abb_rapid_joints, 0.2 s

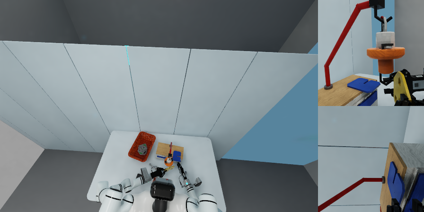R joints -8 110 -141 -48 -152 60 -94, 332 -166 138, 92 38 -7, -7 -3 -100, 29. L joints -13 -102 158 69 -22 40 -3, 266 -46 176, 43 -89 -14, -90 -43 0, 5. Camera -67 14 1340, 68 2 -73, 5 -100 2
T_ROB_R: MoveAbsJ [-8.3,110.1,-140.9,-48.0,-151.9,60.0,-94.3], vmax, fine, tool0;
T_ROB_R: g_MoveTo 29.3;
T_ROB_L: MoveAbsJ [-12.9,-102.2,157.9,68.8,-22.2,39.9,-2.8], vmax, fine, tool0;
T_ROB_L: g_MoveTo 4.9;

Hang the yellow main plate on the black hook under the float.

T_ROB_R: MoveAbsJ [-6.9,110.8,-140.4,-47.2,-151.7,59.2,-94.2], vmax, fine, tool0;
T_ROB_R: g_MoveTo 29.9;
T_ROB_L: MoveAbsJ [-13.5,-102.1,157.6,68.1,-22.2,40.4,-3.7], vmax, fine, tool0;
T_ROB_L: g_MoveTo 0.0;
